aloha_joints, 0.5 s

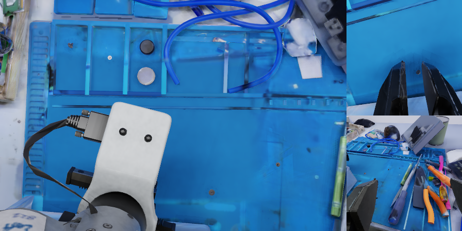R joints 43 -7 -21 -36 22 4 40, 168 -209 134, 92 27 -28, 26 -96 -4, 80. L joints -49 16 -22 19 -97 75 78, 301 50 36, 29 -4 -96, -22 -98 -2, 17. Camera 352 4 497, 1 2 -100, 3 -100 -2
[-0.863, 0.281, -0.388, 0.330, -1.688, 1.309, 1.360, 0.21, 0.753, -0.119, -0.373, -0.625, 0.375, 0.072, 0.690, 1.00]

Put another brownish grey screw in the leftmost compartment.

[-0.841, 0.257, -0.394, 0.376, -1.732, 1.324, 1.390, 0.23, 0.753, -0.119, -0.373, -0.625, 0.375, 0.072, 0.690, 1.00]
